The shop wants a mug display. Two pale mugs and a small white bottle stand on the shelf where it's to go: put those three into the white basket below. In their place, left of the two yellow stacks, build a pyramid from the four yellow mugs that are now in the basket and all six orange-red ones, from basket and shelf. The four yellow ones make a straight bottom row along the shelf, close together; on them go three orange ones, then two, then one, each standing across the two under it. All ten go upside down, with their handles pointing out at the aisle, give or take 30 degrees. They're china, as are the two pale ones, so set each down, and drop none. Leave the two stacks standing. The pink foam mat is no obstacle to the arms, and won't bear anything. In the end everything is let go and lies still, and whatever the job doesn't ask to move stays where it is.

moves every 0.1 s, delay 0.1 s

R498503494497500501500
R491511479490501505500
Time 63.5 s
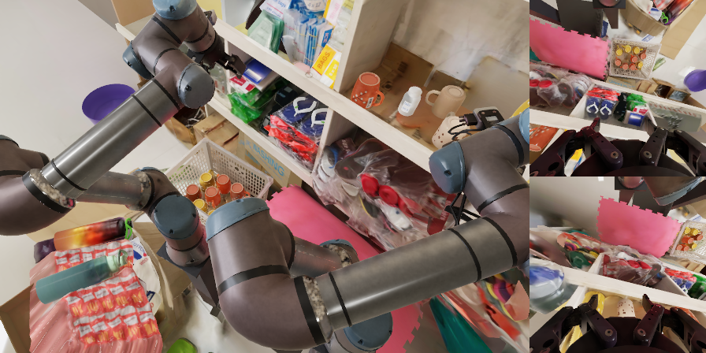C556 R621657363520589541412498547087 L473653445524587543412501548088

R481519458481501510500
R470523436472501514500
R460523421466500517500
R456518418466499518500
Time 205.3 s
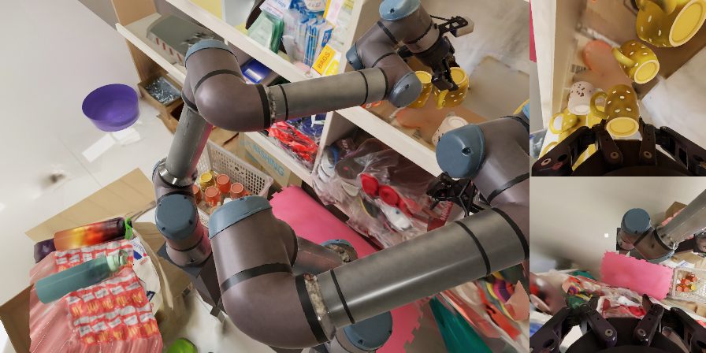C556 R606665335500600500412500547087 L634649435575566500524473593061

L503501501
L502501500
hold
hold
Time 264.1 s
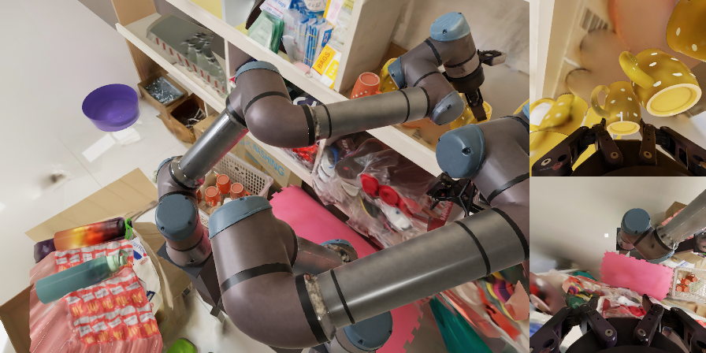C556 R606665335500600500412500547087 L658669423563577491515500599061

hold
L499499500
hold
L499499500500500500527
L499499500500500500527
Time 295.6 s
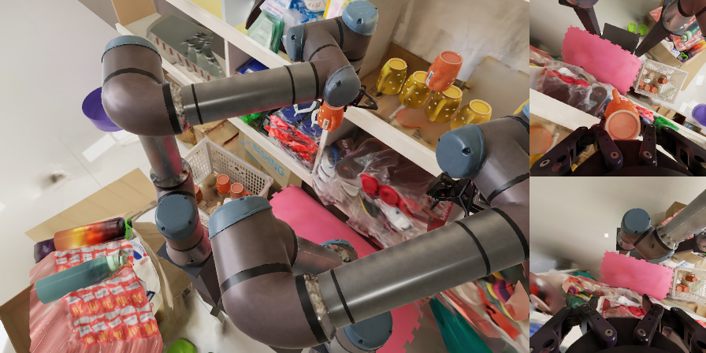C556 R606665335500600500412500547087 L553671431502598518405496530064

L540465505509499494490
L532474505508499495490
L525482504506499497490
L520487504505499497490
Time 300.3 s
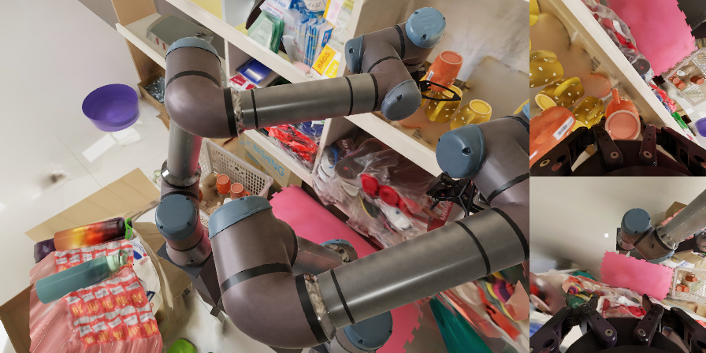C556 R606665335500600500412500547087 L593663441514588545402518495064

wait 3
L500503501498502503490
L501509502490505508490
L501515504480509513490
L500519505471511516490
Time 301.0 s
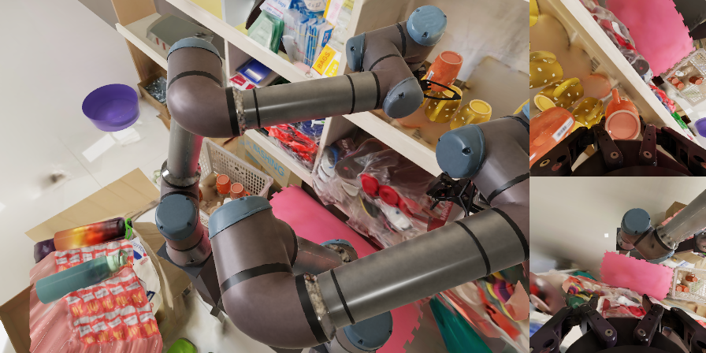C556 R606665335500600500412500547087 L593664441512590542401515496064

L498519504467512516490
L497515503470510513490
L497510502478507509490
L497505501486504505490
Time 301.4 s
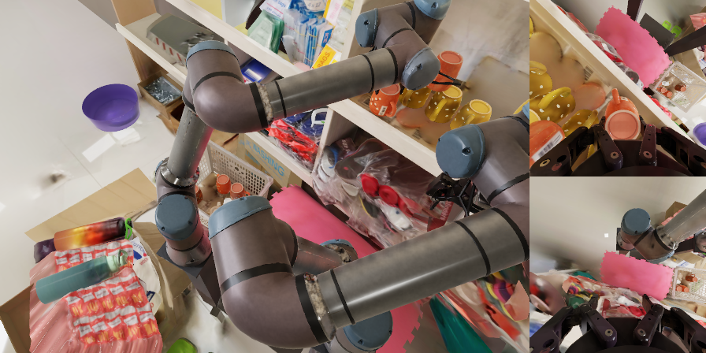C556 R606665335500600500412500547087 L593668443503598518400502503064

L498503500493502502490
L499501500496501501490
hold
hold
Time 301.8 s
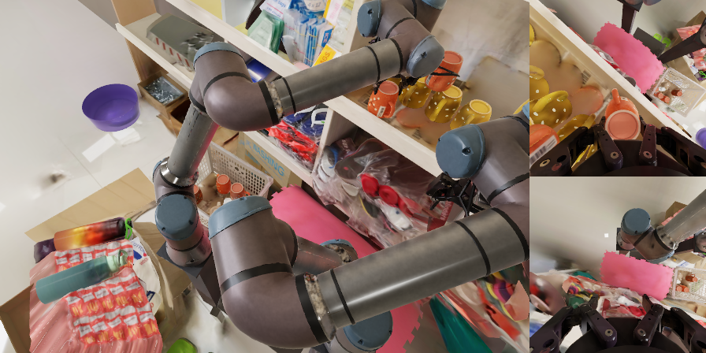C556 R606665335500600500412500547087 L592669443500600509400500505064

hold
hold
hold
hold
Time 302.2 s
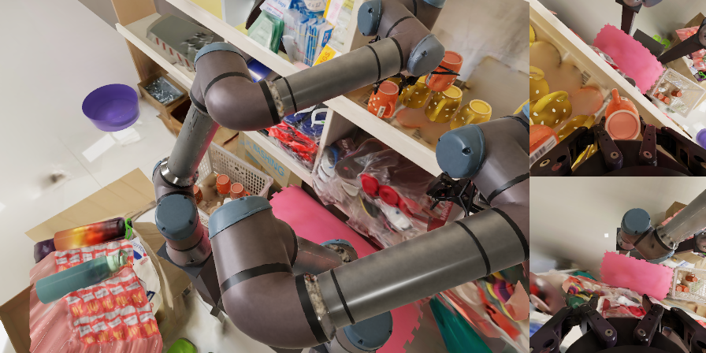C556 R606665335500600500412500547087 L592669443500600508400500506064

L501501500
L501502500
L501502500
L501503500
L501503500
L500503500
L500503500
L500503500
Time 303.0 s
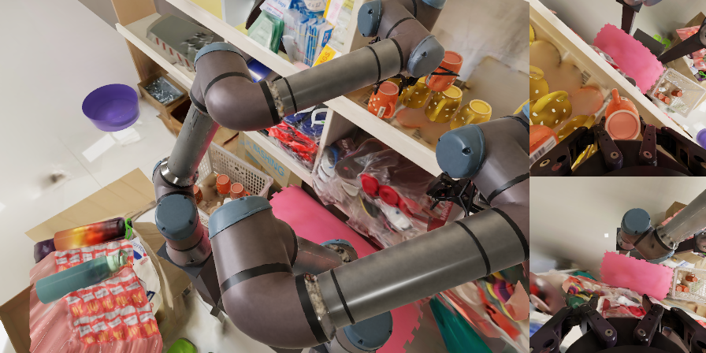C556 R606665335500600500412500547087 L592670443500600508400500506064

L500502500
L500502500
L500500500
hold
L500499500
L499498500
hold
L499498499500500500524
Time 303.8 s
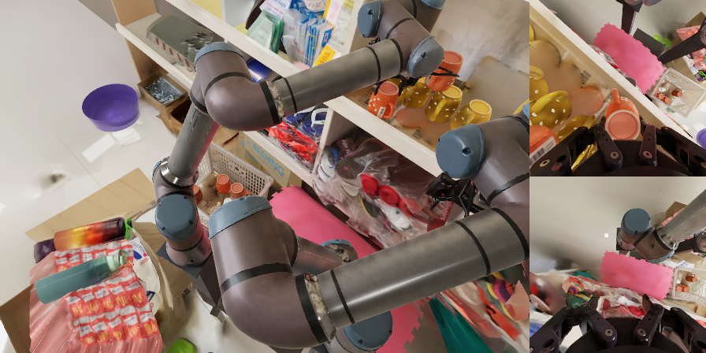C556 R606665335500600500412500547087 L593670443500600508400500506064

L499499499500500500524
L500499500500500500524
L500499500500500500524
L500499500500500500523
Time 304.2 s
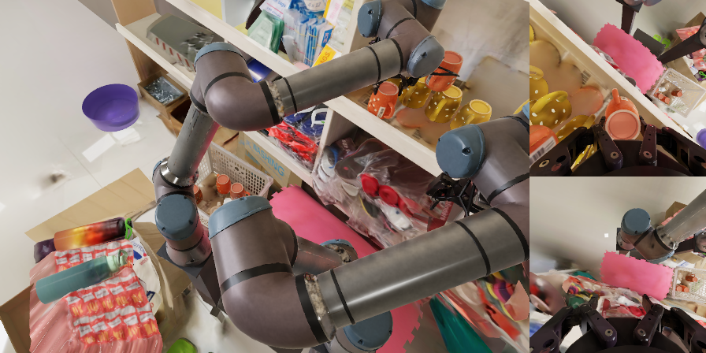C556 R606665335500600500412500547087 L592670443500600508400500506074

L500499500500500500505
hold
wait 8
L500501501508501500500
L500501502515501500500
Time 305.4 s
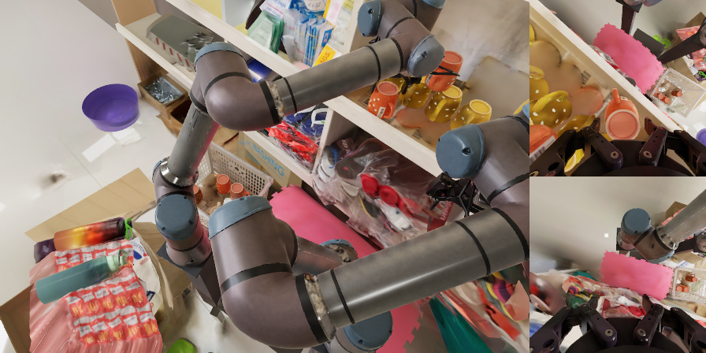C556 R606665335500600500412500547087 L592670443500600509400500506088

L500500503522502500500
L499497504527502500500
L499497504529501499500
L499496504530501499500
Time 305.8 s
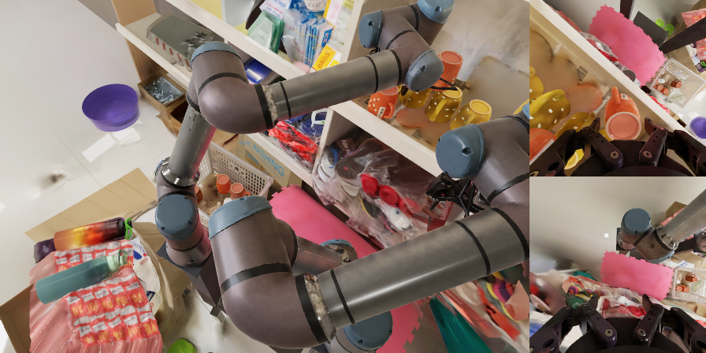C556 R606665335500600500412500547087 L593670444500597524400498507088

L499495504531501498500
L499495503531501497500
L500495503531500496500
L500495503531500495500
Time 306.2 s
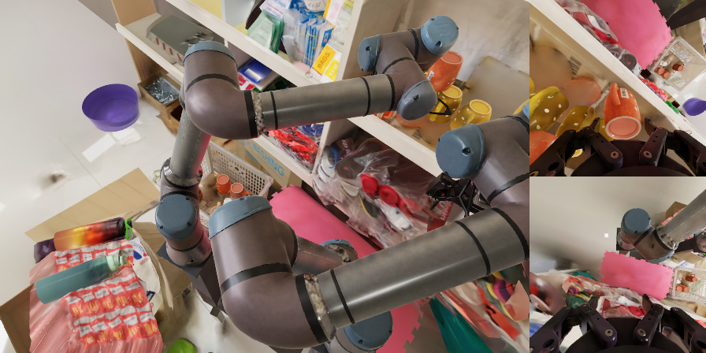C556 R606665335500600500412500547087 L593670445500588548400497507088

L500495503531500495500
L499495503531500494500
L499496502524500495500
L499496501516500496500
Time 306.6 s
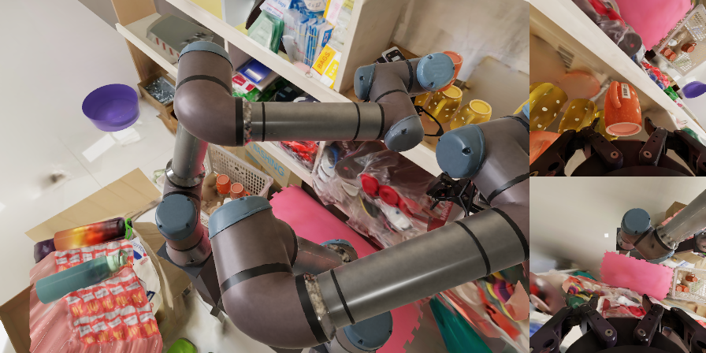C556 R606665335500600500412500547087 L593669446503572569400498506088

L499497500509500498500
L499497500504500499500
L499498500
hold
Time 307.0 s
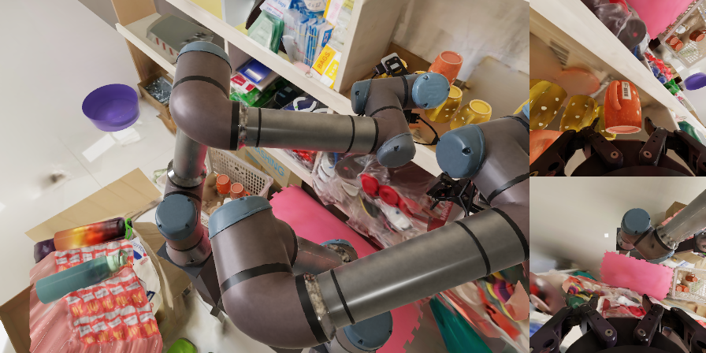C556 R606665335500600500412500547087 L593669446505565576400500506088

hold
hold
hold
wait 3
L500500500500500500460
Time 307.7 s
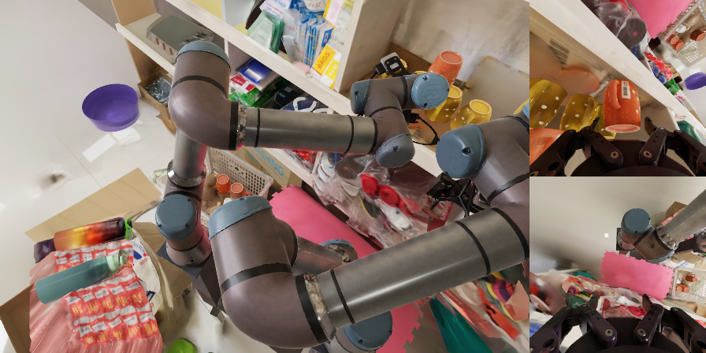C556 R606665335500600500412500547087 L592668446505564576400500506088

L500500500500500500460
L500500500500500500460
hold
L500500500500500500460
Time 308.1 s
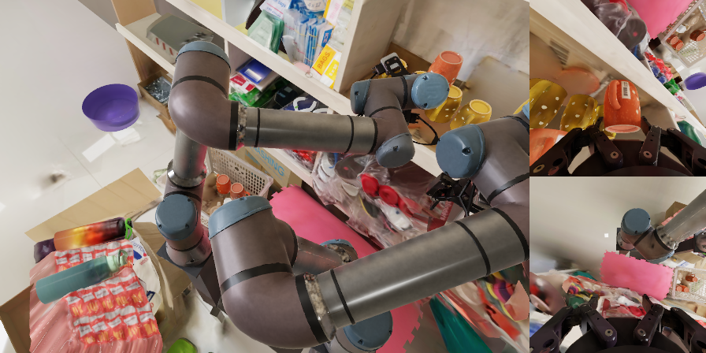C556 R606665335500600500412500547087 L592668446505564576400500506070

L500500500500500500460
L501489501499502500460
L502479502498504501460
L506469505494511502490
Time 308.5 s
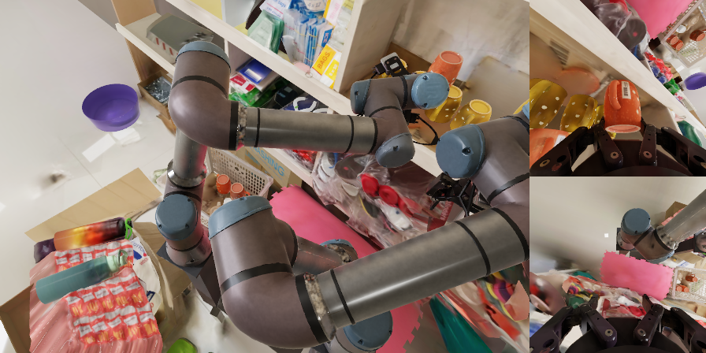C556 R606665335500600500412500547087 L592668446505565576400500507064

L508462508491517503490
L512459511489522502490
L516458514489526501490
L520458516490527498490
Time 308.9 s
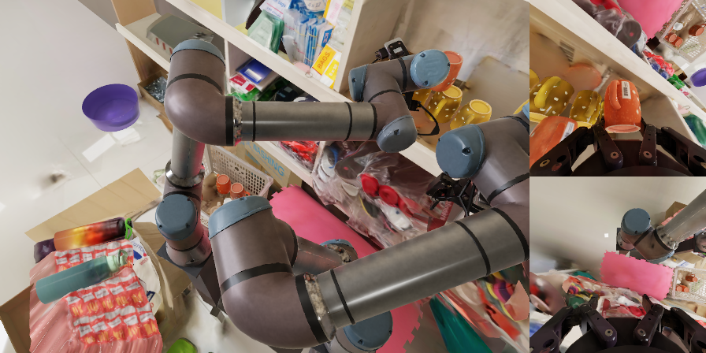C556 R606665335500600500412500547087 L594660447512570570402498519064

L523458518491528496490
L518467514494521495490
L513476510496515496490
L508486506498508497490
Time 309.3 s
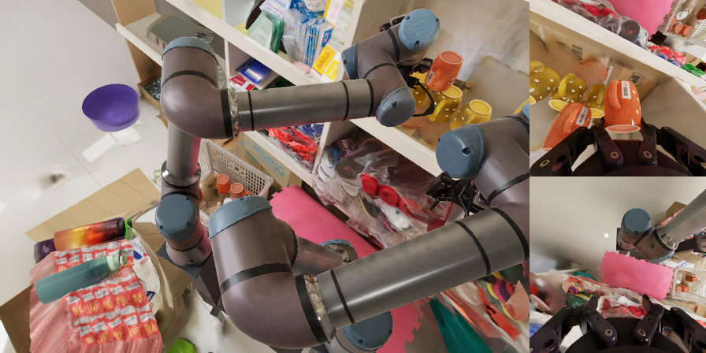C556 R606665335500600500412500547087 L599651451528575560408503539064

L504492503499504499490
L502496502
L501498501
hold
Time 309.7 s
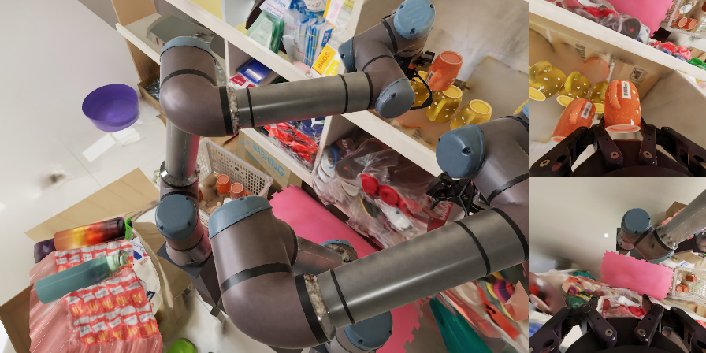C556 R606665335500600500412500547087 L600648452532575558410505544064

hold
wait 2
L507495504501505496490
L514488509501510493490
L521483515504516490490
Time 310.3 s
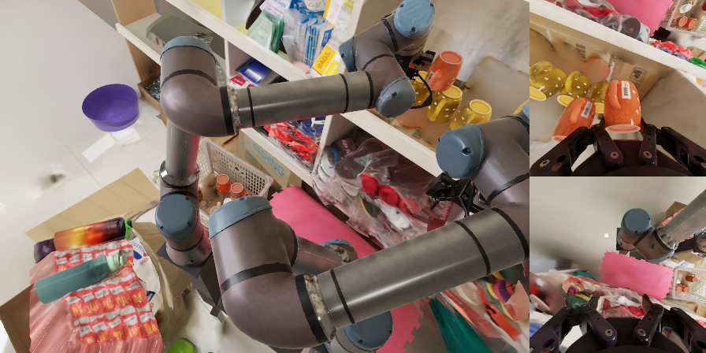C556 R606665335500600500412500547087 L601648453533575557411505545064

L525479519506519488490
L525481519508520490490
L522484518509519492490
L519487516509517494490
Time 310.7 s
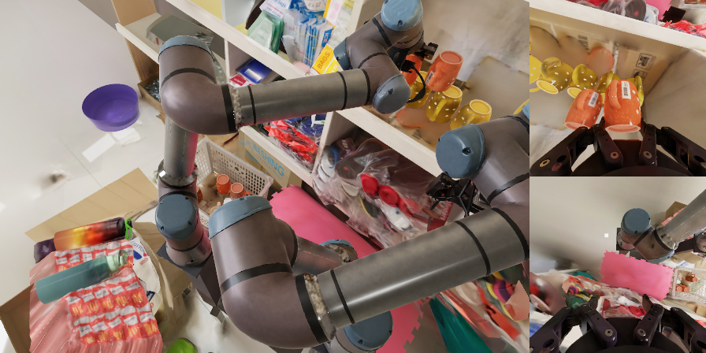C556 R606665335500600500412500547087 L606644457547569554419510558064

L517490514508515496490
L512493510506511497490
L511496509505511499490
L510497508504511500490
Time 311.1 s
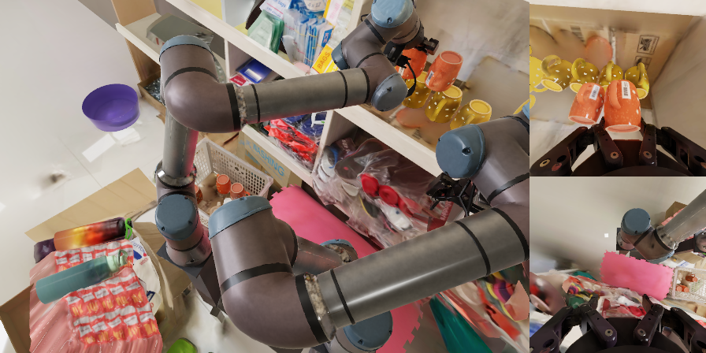C556 R606665335500600500412500547087 L610641460557564552427509568064

L510498508504511501490
L510498508503511502490
L510498508503510502490
L509498507503509502490
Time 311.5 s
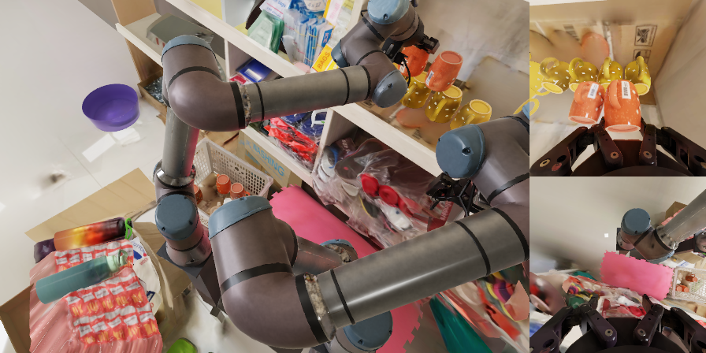C556 R606665335500600500412500547087 L613641462561563549434506575064

L508499506502508502490
L507501505502507502490
L506502505502507502490
L505503504501507502490
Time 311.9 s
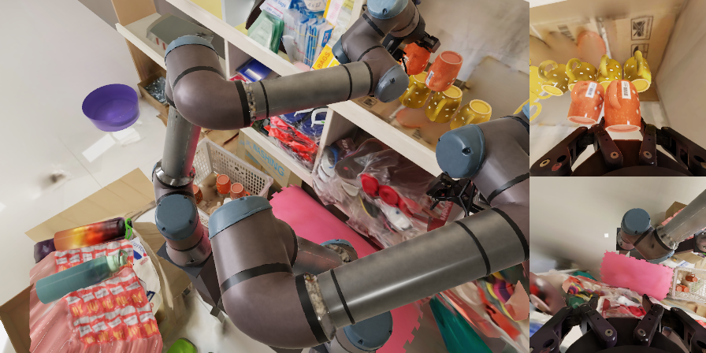C556 R606665335500600500412500547087 L615641464563563546439504579064

L505503504501506502490
L504502504501506501490
L504502503501505501490
L503501502501504501490
